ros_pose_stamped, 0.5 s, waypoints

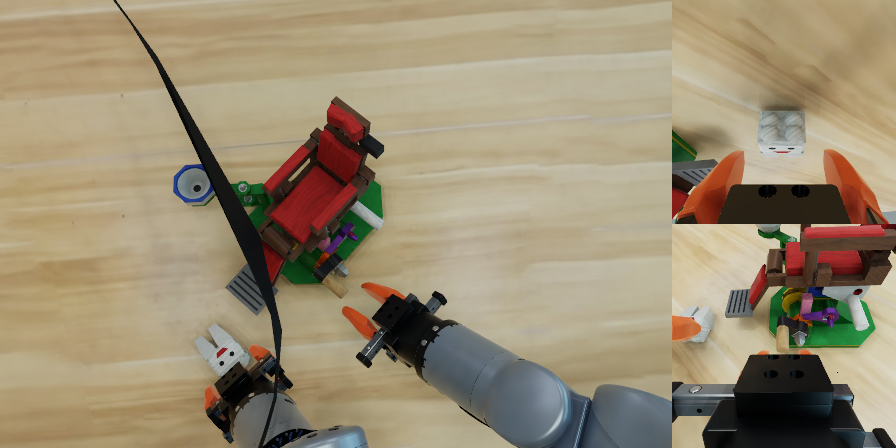R 252 -33 89, 54 54 -64, 70 -71 -1, 28. L 189 117 55, 44 36 -82, -63 77 -1, 57. Camera 138 1 756, 30 -2 -95, -8 -100 0
right_pose: {position: {x: 0.2525, y: -0.0328, z: 0.0889}, orientation: {x: -0.839, y: -0.342, z: -0.390, w: 0.165}}
right_gripper: {position: 0.0276}
left_pose: {position: {x: 0.1893, y: 0.1172, z: 0.0554}, orientation: {x: -0.321, y: 0.899, z: 0.097, w: 0.281}}
left_gripper: {position: 0.0573}

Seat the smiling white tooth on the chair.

right_pose: {position: {x: 0.2523, y: -0.0331, z: 0.0890}, orientation: {x: -0.839, y: -0.342, z: -0.390, w: 0.165}}
right_gripper: {position: 0.0283}
left_pose: {position: {x: 0.2005, y: 0.1231, z: 0.0273}, orientation: {x: -0.322, y: 0.899, z: 0.096, w: 0.282}}
left_gripper: {position: 0.0589}
